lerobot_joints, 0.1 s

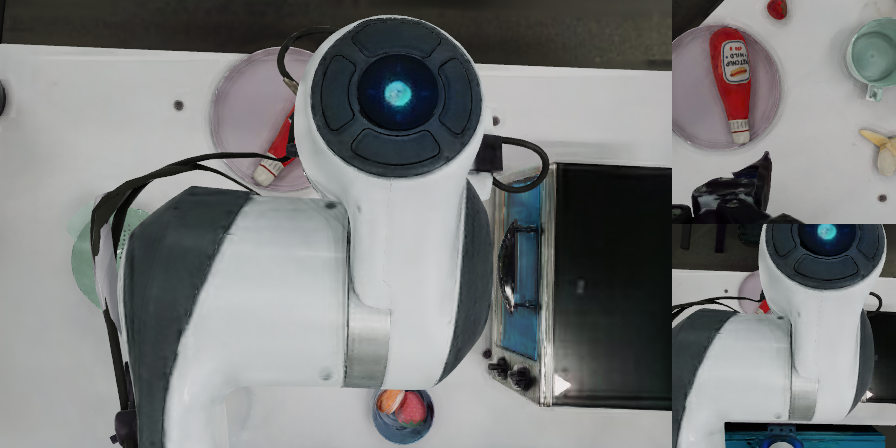R joints 0 2 0 -100 0 103 45, 582 -8 448, 3 -3 -100, -69 -72 1, 83. Camera 509 24 1058, 4 -3 -100, 2 -100 3
{"j1.pos": -0.3, "j2.pos": 1.6, "j3.pos": -0.1, "j4.pos": -99.6, "j5.pos": -0.1, "j6.pos": 102.9, "j7.pos": 44.6, "grip.pos": 99}

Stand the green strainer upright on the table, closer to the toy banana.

{"j1.pos": -0.1, "j2.pos": 1.3, "j3.pos": 0.3, "j4.pos": -101.1, "j5.pos": 0.0, "j6.pos": 104.0, "j7.pos": 42.5, "grip.pos": 99}
